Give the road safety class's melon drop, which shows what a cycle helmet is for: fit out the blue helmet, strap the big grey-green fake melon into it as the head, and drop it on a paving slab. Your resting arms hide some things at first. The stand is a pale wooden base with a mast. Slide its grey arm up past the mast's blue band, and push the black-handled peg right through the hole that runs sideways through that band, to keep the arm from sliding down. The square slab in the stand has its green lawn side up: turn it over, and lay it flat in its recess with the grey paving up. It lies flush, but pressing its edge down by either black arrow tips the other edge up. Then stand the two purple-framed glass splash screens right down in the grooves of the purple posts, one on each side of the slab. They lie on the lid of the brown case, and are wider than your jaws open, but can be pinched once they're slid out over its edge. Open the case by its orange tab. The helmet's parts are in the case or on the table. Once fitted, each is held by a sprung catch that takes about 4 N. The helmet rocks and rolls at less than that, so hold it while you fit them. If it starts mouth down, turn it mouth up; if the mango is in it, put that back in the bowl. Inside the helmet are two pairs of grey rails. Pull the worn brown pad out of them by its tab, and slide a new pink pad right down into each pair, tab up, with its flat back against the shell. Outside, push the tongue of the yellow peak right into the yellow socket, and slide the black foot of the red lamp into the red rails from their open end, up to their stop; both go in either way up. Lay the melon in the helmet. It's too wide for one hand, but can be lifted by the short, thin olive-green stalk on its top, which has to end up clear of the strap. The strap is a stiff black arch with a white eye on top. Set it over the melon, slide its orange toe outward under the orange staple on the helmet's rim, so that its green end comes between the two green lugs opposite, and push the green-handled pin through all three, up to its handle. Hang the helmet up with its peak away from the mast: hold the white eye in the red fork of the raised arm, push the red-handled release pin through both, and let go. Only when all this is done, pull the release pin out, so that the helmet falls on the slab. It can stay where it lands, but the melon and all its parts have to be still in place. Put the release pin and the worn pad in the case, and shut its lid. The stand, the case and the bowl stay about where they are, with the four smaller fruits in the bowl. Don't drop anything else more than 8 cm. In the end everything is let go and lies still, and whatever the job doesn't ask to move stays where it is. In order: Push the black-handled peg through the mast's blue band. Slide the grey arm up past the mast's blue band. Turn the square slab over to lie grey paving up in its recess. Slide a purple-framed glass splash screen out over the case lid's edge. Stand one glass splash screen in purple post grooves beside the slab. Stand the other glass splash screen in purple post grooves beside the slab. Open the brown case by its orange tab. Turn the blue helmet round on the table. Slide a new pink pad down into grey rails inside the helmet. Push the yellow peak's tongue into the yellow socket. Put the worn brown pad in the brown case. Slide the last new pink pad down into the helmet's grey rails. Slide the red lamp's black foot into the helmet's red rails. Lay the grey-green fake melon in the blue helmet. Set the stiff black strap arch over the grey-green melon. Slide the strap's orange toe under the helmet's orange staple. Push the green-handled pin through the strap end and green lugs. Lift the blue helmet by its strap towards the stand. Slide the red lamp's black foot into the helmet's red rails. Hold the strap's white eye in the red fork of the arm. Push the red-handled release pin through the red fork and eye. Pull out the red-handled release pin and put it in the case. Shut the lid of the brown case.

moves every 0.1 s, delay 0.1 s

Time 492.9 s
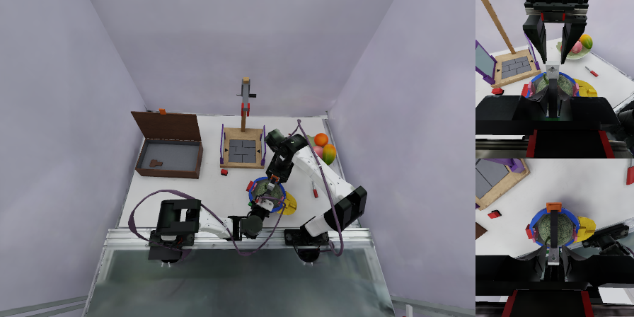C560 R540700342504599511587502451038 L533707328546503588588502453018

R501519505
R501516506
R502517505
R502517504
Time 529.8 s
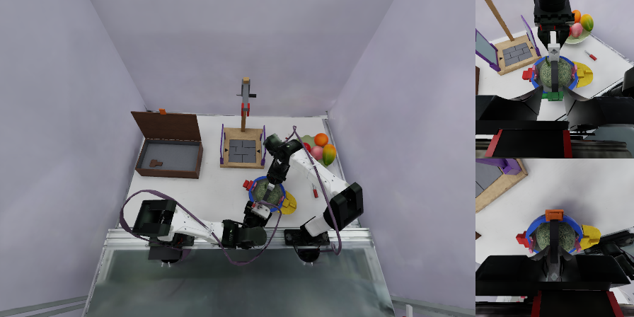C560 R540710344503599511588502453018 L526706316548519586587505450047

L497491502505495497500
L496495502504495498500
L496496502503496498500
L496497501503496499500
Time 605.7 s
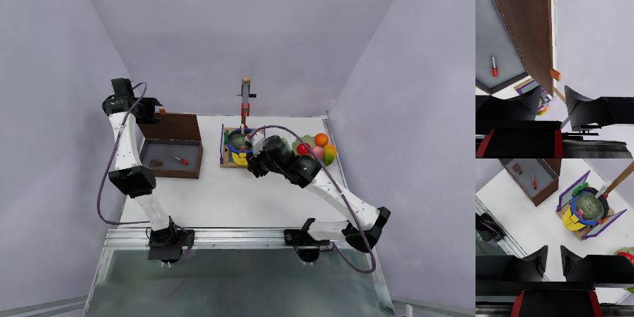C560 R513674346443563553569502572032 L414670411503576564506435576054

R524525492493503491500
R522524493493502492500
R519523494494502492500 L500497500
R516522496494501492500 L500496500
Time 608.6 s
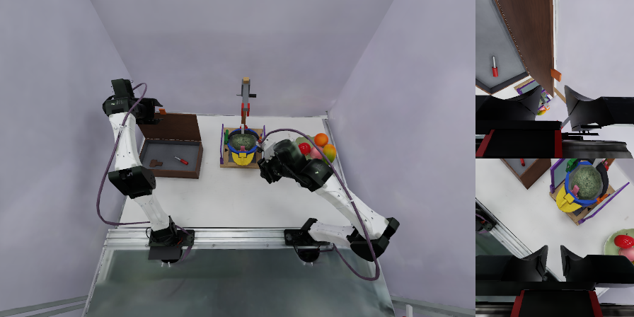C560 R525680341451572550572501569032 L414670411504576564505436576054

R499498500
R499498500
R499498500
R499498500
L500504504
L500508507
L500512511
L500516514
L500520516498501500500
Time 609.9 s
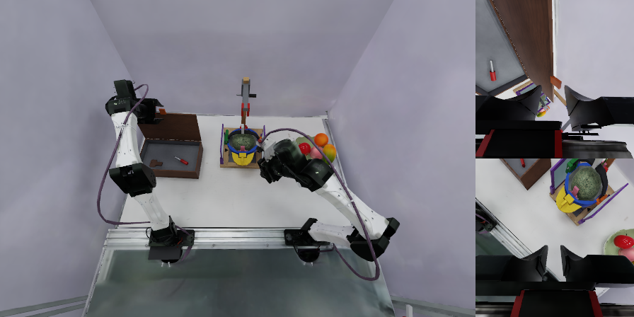C560 R525679341451572550572501569032 L413674415504577564505436576054

L501521519
L502519504
L502517489499500500500
L502514472500501500488
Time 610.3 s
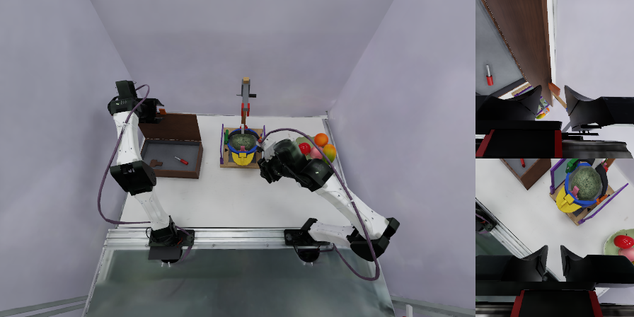C560 R525679341451572550572501569032 L413679417504577564505436576054

L501498460504500500488
L501490458506501501490
L498494458506502501500
L498501461506503501500
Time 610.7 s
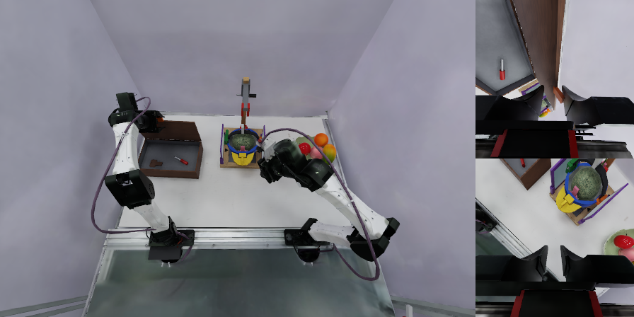C560 R525679341451572550572501569032 L414681405503577564504436576043

L499508462505503501500
L499512462504503501500
L499514463505504501500
L499515465505504501500
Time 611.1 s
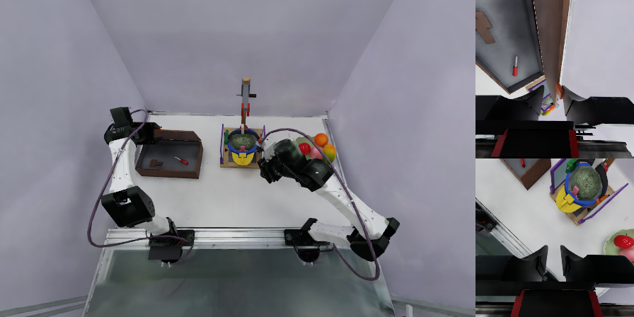C560 R525679341451572550572501569032 L412684391502575567503433575042

L500519466506504501500
L501521467506504501500
L501522470506505501500
L501527476507505501500
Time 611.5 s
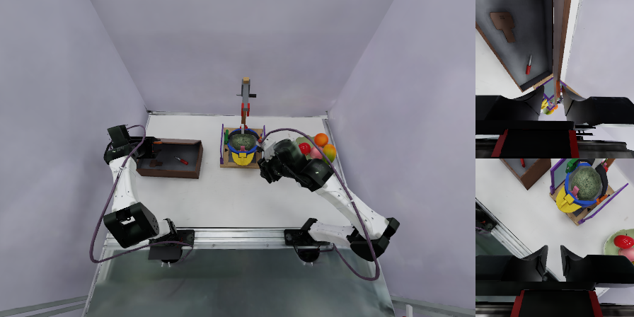C560 R525679341451572550572501569032 L411690378502573569502431573042

L501531481508505501500
L501533486509505501500
L501534491510505502520
L501533496511505502520
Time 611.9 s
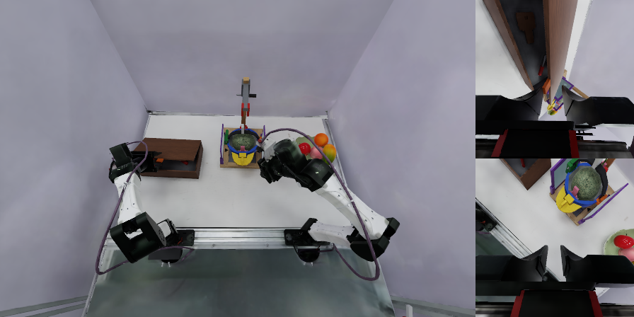C560 R525679341451572550572501569032 L411702369503571570501430571044

L501522501510505502515
L500521501509505502500
L499521502510505503500
L499523502509504503500
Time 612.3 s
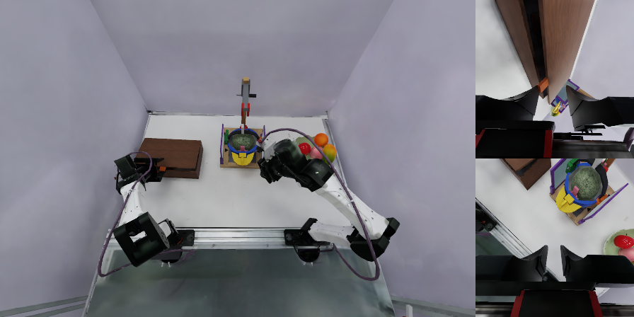C560 R525679341451572550572501569032 L411713366504568573501427568062

L500523503508504503500
L500516506508504502500
L499515508507504502500
L499505499506504501500
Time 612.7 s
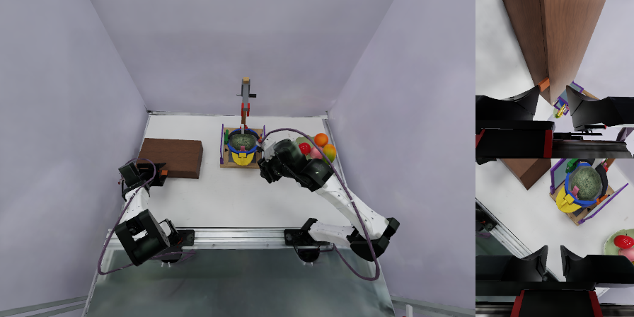C560 R525679341451572550572501569032 L411721365503565576503424565062

L500495489503503501500
L501486480502503501500
L504482475501504501500
L507491479499505499500
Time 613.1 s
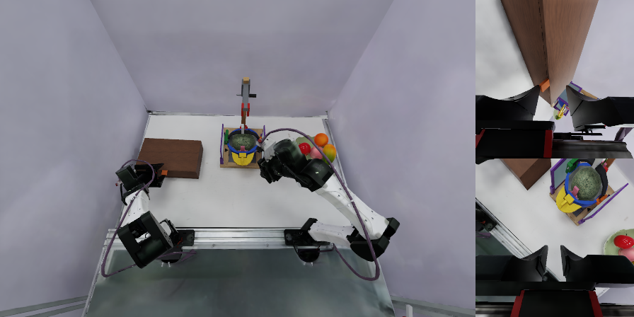C560 R525679341451572550572501569032 L409718363500561579504421561062

L509500486497505497500
L510505494497505496500
L508504497497505497500
L507503499498504498500
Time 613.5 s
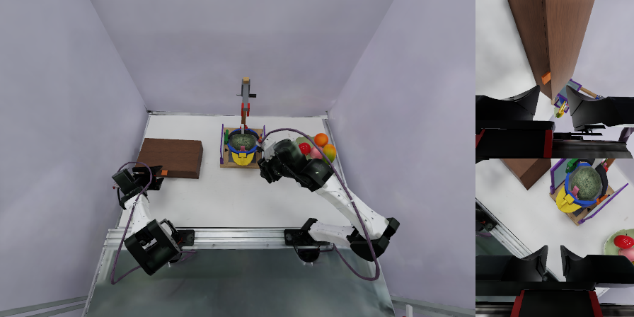C560 R525679341451572550572501569032 L409717359501561579504421561062

L506502499499504498500
L504501500499503498500
L503500501500503499500
L501499501
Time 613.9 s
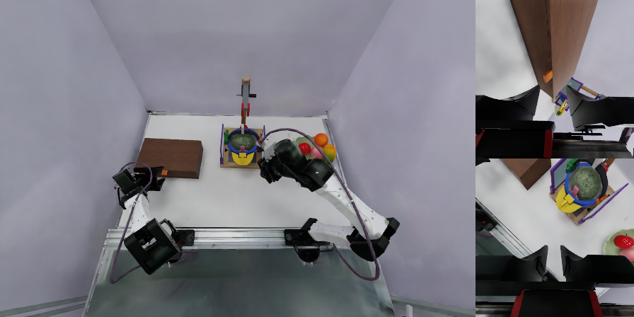C560 R525679341451572550572501569032 L411718358504563578504422562062

L500497502
L499496502
L498497501
L499498501
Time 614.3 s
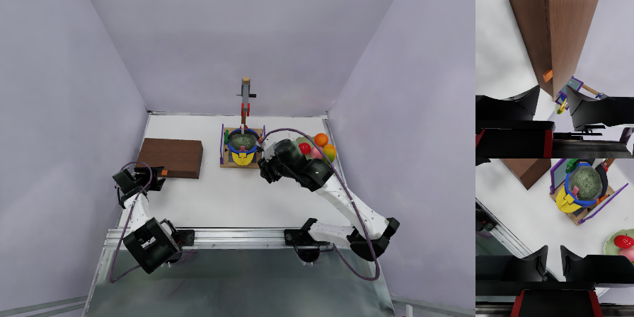C560 R525679341451572550572501569032 L411717359505562578505422562062

hold
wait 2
L499482491
L499465482
L499449474
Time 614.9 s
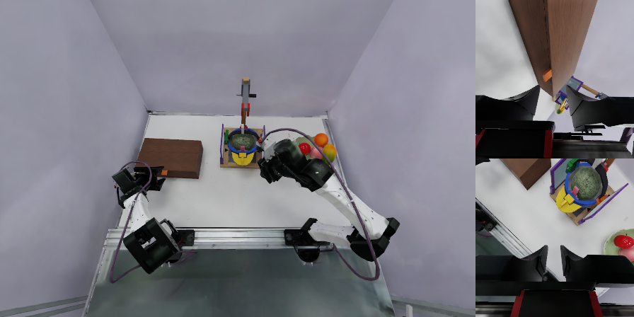C560 R525679341451572550572501569032 L410715358505562578505422562062

L503445469
L509470475496502497500
L513494481494503494500
L514511488493503493500
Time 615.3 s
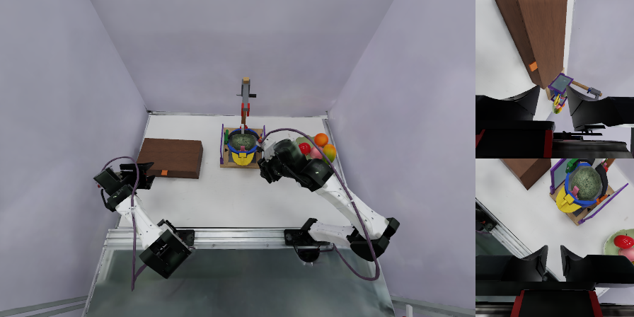C560 R525679341451572550572501569032 L407697353499558582508419558062

L511512492495502494500
L506509495497501496500
L504507497498501497500
L503506498498501497500
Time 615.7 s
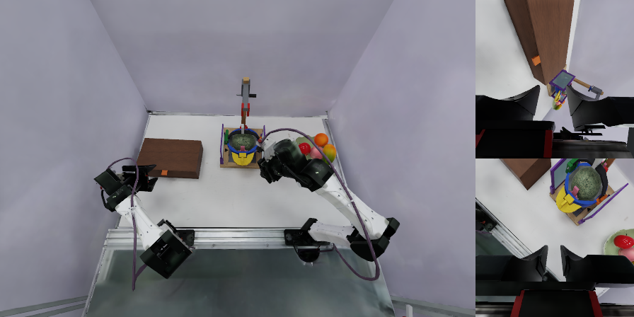C560 R525679341451572550572501569032 L410698351504561579506421561062

L502505499
L501505499
L500503499
hold
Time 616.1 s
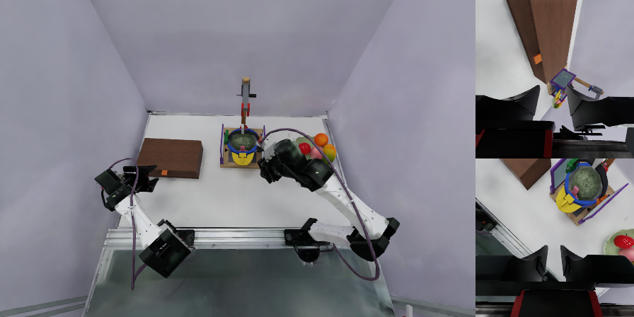C560 R525679341451572550572501569032 L410699350505562578505421562062

hold
L501502500
L501502500
hold
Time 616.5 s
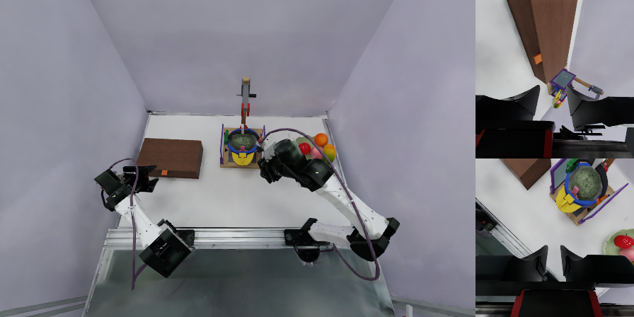C560 R525679341451572550572501569032 L410699350505562578505421562062

hold
hold
hold
hold
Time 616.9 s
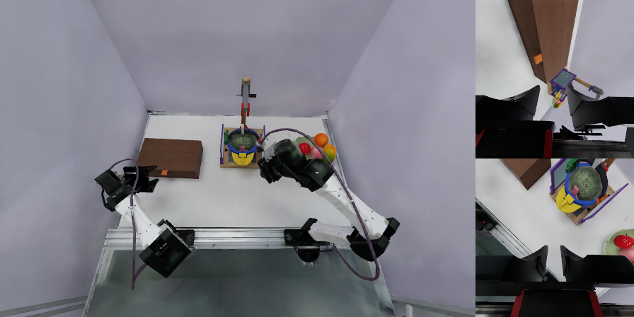C560 R525679341451572550572501569032 L410700350505562578504422562062

hold
hold
hold
hold
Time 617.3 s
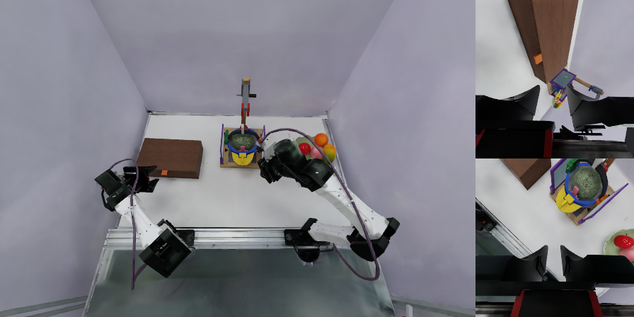C560 R525679341451572550572501569032 L410700350505562578504422562062

hold
hold
hold
hold
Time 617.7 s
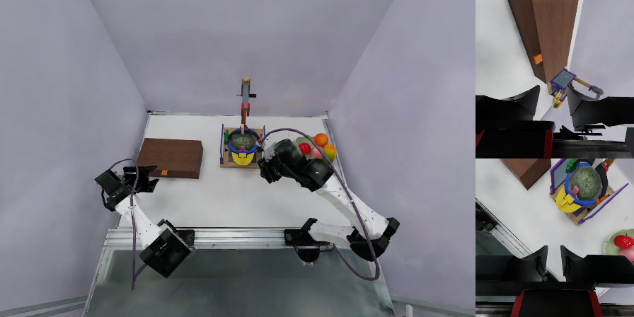C560 R525679341451572550572501569032 L410700350505562578504422562062

done
